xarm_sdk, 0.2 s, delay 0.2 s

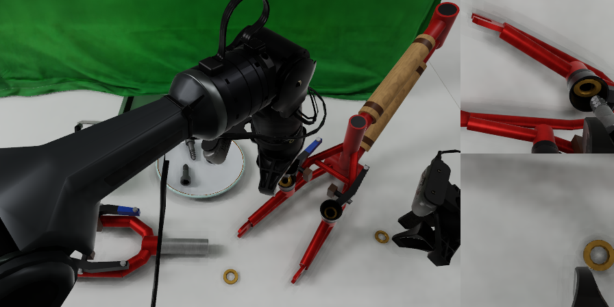R 303 -270 48, 26 42 -87, 84 -54 -1, 34. L 356 -56 154, 27 -24 -93, 90 -29 33, 21. Camera 33 40 536, 67 -3 -75, 0 -100 3
right.set_servo_cartesian([303.0, -269.6, 48.0, -179.2, -29.4, 56.8])
right.set_gripper_position(289)
left.set_servo_cartesian([355.6, -55.6, 154.0, 160.5, 7.9, 69.1])
left.set_gripper_position(175)

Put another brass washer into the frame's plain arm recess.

right.set_servo_cartesian([307.7, -264.5, 34.6, -179.1, -29.4, 56.7])
right.set_gripper_position(290)
left.set_servo_cartesian([357.8, -57.8, 147.9, 161.2, 7.8, 69.1])
left.set_gripper_position(69)
